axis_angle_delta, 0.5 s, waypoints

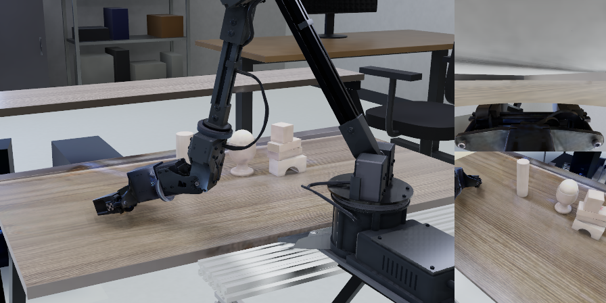R 296 235 21, 75 57 -33, -60 80 0, 52. Camera -542 491 345, 85 -45 -28, -47 -88 0

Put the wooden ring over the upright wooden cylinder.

position: 0.0 0.1 -0.3; rotation: -0.60 0.72 0.35 0.4; gripper: 4.7
